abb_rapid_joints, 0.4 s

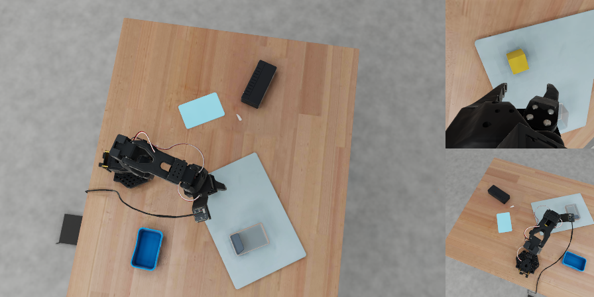R joints 14 -18 34 60 38, 191 -45 62, 24 -6 -97, 91 35 21, 47. Camera 245 -215 1292, -3 22 -97, 99 13 0
MoveAbsJ [14.5,-17.9,34.2,59.9,37.5], vmax, fine, tool0;
g_MoveTo 47.0;

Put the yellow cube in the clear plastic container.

MoveAbsJ [12.5,-22.0,39.6,58.1,47.3], vmax, fine, tool0;
g_MoveTo 46.3;
